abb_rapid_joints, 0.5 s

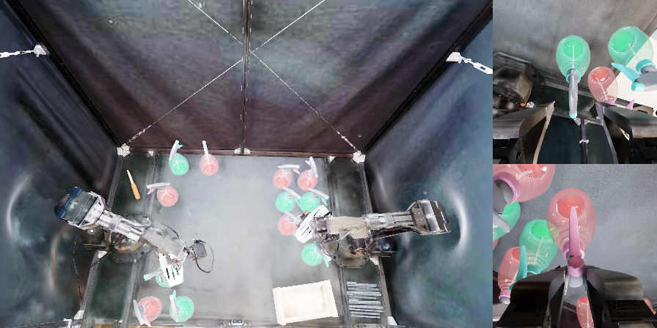R joints 6 -33 38 -18 69 -125, 43 -216 202, 28 29 -92, -71 70 1, 10. L joints -20 -10 14 -16 101 -44, -139 262 225, -15 34 -93, -93 -38 1, 51. Camera -229 8 1245, 44 -2 -90, 2 -100 3
T_ROB_R: MoveAbsJ [6.1,-32.6,37.5,-18.4,69.4,-125.3], vmax, fine, tool0;
T_ROB_R: g_MoveTo 10.5;
T_ROB_L: MoveAbsJ [-20.3,-9.9,14.4,-15.6,100.8,-44.2], vmax, fine, tool0;
T_ROB_L: g_MoveTo 50.8;

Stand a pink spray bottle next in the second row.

T_ROB_R: MoveAbsJ [6.5,-32.5,39.2,-19.0,67.6,-124.2], vmax, fine, tool0;
T_ROB_R: g_MoveTo 0.0;
T_ROB_L: MoveAbsJ [-21.2,-10.7,17.9,-15.7,97.8,-44.5], vmax, fine, tool0;
T_ROB_L: g_MoveTo 52.4;
